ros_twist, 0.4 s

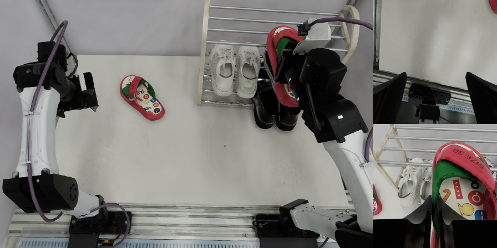R 342 -215 449, 99 7 -16, 7 -100 -3, 6. L 278 357 281, 41 12 -90, 27 -96 -1, 86. Camera -170 26 975, 50 1 -86, 2 -100 0

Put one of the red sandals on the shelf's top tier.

right_twist: {linear: {x: 0.121, y: -0.028, z: -0.019}, angular: {x: -0.03, y: 0.09, z: -0.03}}
right_gripper: {position: 0.000}
left_twist: {linear: {x: 0.000, y: 0.000, z: 0.000}, angular: {x: 0.00, y: 0.00, z: 0.00}}
left_gripper: {position: 0.087}
